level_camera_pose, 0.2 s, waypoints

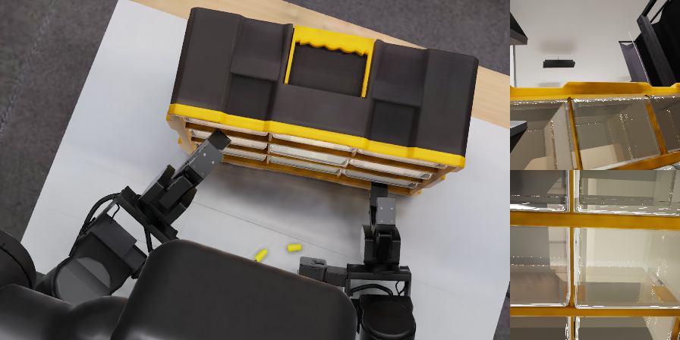R 195 1106 163, 2 -34 94, -7 -94 -34, 103. L -50 951 189, 69 -38 62, 9 89 45, 66. Camera 1248, 0 99 16, 100 0 0
R549776291502466594493406466103 L488738297569462562509589545066

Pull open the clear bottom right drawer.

R549775294502466594493406466104 L488738297569462562509589545065
